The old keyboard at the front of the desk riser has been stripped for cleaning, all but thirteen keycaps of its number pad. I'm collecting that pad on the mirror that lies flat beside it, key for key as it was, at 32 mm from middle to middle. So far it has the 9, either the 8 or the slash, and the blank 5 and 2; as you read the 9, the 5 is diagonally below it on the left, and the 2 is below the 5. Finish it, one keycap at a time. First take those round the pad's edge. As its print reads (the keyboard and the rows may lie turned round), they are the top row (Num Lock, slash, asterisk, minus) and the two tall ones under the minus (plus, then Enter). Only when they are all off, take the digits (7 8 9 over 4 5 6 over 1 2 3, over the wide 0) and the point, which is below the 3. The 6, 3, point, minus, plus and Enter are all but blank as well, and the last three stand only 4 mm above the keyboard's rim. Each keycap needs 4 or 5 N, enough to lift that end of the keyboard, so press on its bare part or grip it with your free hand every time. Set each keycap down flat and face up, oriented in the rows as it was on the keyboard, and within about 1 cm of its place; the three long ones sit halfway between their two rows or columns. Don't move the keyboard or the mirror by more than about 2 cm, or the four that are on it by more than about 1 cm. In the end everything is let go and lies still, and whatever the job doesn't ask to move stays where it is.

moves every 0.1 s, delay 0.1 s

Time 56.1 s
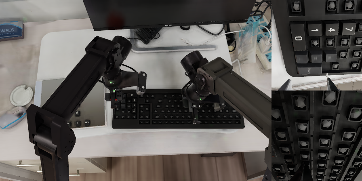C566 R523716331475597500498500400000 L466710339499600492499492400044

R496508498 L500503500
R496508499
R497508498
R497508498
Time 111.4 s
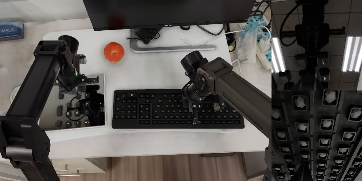C566 R523716331475597500498500400000 L430709341500600494600500504017

R497508498 L482507503503501500490
R497508498 L481513504504500500490
R496508498 L485514504503499500490
R496508498 L494512504
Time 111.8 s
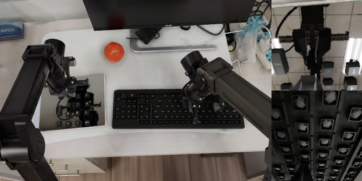C566 R523716331475597500498500400000 L423714341500600496600500506017

R497508498 L501509502
R497508498 L501508501
R496508498 L501506501
R497508498 L501504502
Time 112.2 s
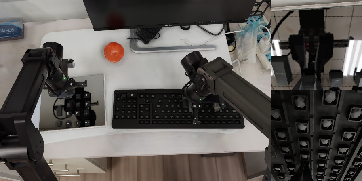C566 R523716331475597500498500400000 L423716341500600497600500506017

R497508498 L501503502501501500514
R496508498 L501502501501501500507
R496508498 L502501501
R497508498 L502501500
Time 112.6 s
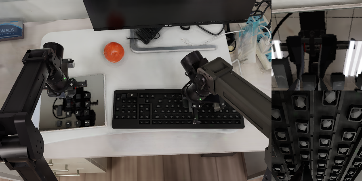C566 R523716331475597500498500400000 L423717342499600497600501505024

R497508498 L502501500
R496508498 L502501500
R496508498 L502501500
R497508498 L502493500500502499500
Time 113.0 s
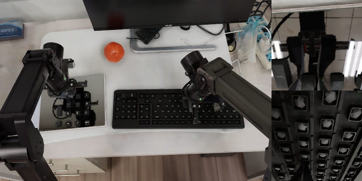C566 R523716331475597500498500400000 L423717342499600498600501505023

R497508498 L502485500
R496508498 L503484500499510500500
R497508498 L504486499499517500500
R497508498 L510489498500522500500
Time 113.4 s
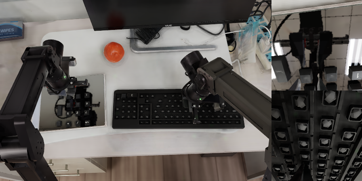C566 R523716331475597500498500400000 L425713342501600498600499493023

R496508498 L515490499500522500500
R496508498 L521489500500523499500
R497508498 L524488500500522499500
R497508498 L528491499500522499500
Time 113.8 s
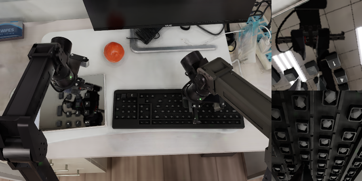C566 R523716331475597500498500400000 L433710342502600497594498465023

R496508498 L530493499499522500500
R497508498 L533494499499522500500
R497508498 L534494499499522500500
R496508498 L534494500499521500500
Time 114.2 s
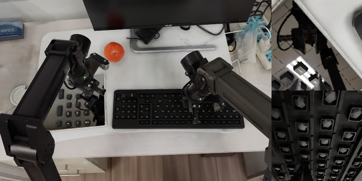C566 R523716331475597500498500400000 L446708342502600496579496439023

R496508498 L534495500499521500500
R497508498 L520496499499513500500
R496508498 L520497499499513500500
R496508498 L525496500499517500500
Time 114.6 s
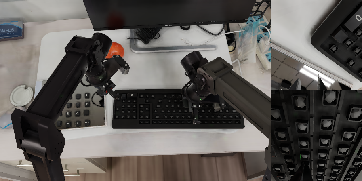C566 R523716331475597500498500400000 L458707342502600495562495421023

R497508498 L533497499499522500500
R497508498 L532498498499522500500
R496508498 L527498499499521501500
R496508498 L523498500499520501500
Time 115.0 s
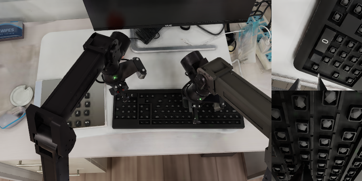C566 R523716331475597500498500400000 L470707342502600494540494408023

R497508498 L513499500500514501500
R497508498 L509499500500513501500
R496508498 L509499501500514501500
R496508498 L508500500499514501500
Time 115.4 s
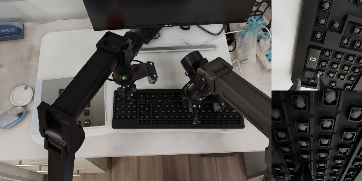C566 R523716331475597500498500400000 L476708342501600493521493403023

R497508498 L506500499499516501500
R497508498 L504500500499518501500
R496508498 L502500500500513501500
R496508498 L498502499500507501500
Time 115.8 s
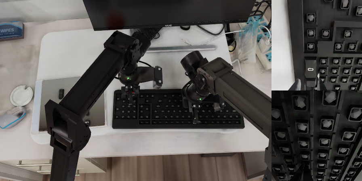C566 R523716331475597500498500400000 L479709341500600492502492400023

R497508498 L497504500500503501500
R496508498 L497504501
R496508498 L497503502501501501500
R497508498 L497500502
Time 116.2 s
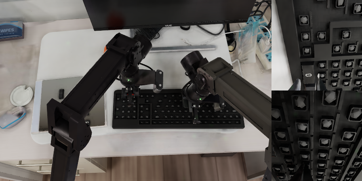C566 R523716331475597500498500400000 L479711341499600491498491400023

R497508498 L497498502
R496508498 L497497501
R496508498 L497497501
R497508498 L497497501
R497508498 L497497501
R497508498 L498497501
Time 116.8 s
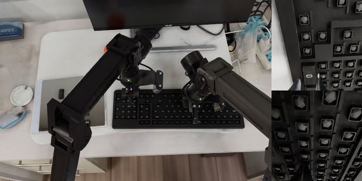C566 R523716331475597500498500400000 L479711341498600491498491400023

R496508498 L498498500
R497508498
R497508498
R496508498
R496508498
R497508498
R497508498
R497508498 L500504500
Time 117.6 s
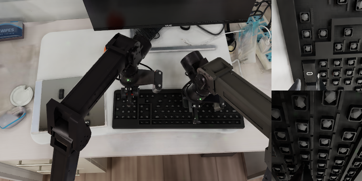C566 R523716331475597500498500400000 L479711341498600491498491400023

R496508498 L500509499
R496508498 L501511500
R497508498 L502510502
R497508498 L502507502
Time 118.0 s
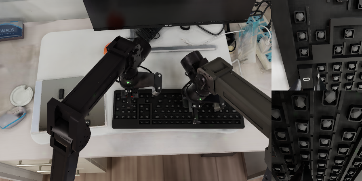C566 R523716331475597500498500400000 L478714340498600490498490400023

R496508498 L501506502
R496508498 L501504501
R497508498 L501503502
R496508498 L501503502501501499477
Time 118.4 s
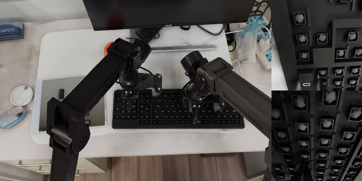C566 R523716331475597500498500400000 L478715340498600491498491400023

R496508498 L501503502501501499477
R497508498 L501502500500501500484
R497508498 L501503500499500500484
R497508498 L501502499499500500484
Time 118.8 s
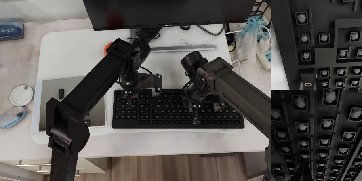C566 R523716331475597500498500400000 L478716341498600492498492400017

R497508498 L501499500
R496508498 L501495500
R497508498 L501491500
R497508498 L501486501
R497508498 L502479502
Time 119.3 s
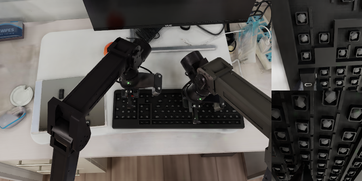C566 R523716331475597500498500400000 L478712342498600492498492400017

R497508498 L501477501
R497508498 L500487498
R497508498 L500496497
R497508498
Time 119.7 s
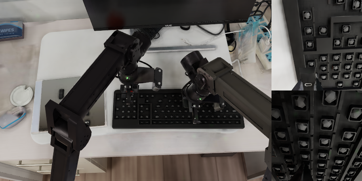C566 R523716331475597500498500400000 L478708342498600492498492400017

R497508498
R497508498
R497508498
R497508498
R497508498
R497508498
R496508498
R496508498
R497508498
R497508498
R497508498 L485498503501499500490
R497508498 L470496506502498500490
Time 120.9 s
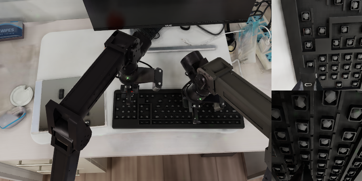C566 R523716331475597500498500400000 L478708341498600491498491400017

R497508498 L470493508503498500490
R497508498 L470494509504499499490
R496508498 L468497507
R497508498 L462498509
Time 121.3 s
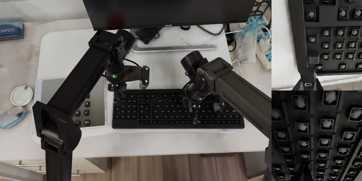C566 R523716331475597500498500400000 L465707344499600492501492400016

R497508498 L475497507503500500490
R496508498 L476499506
R497508498 L471500507
R497508498 L460501509502499500490
